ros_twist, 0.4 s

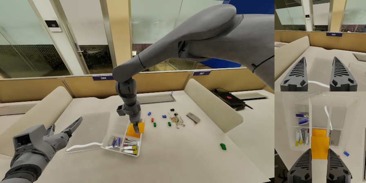R 327 17 102, -3 -18 -98, 99 -14 -1, 73. L 285 411 234, 86 32 -39, 35 -94 0, 119. Base. Camera 56 27 631, 78 0 -62, 0 -100 0

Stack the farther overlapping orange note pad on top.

right_twist: {linear: {x: -0.014, y: 0.019, z: -0.019}, angular: {x: -0.02, y: 0.00, z: -0.06}}
right_gripper: {position: 0.061}
left_twist: {linear: {x: 0.000, y: 0.000, z: 0.000}, angular: {x: 0.00, y: 0.00, z: 0.00}}
left_gripper: {position: 0.119}
cmd_vel: {linear: {x: 0.000, y: 0.000}, angular: {z: 0.000}}
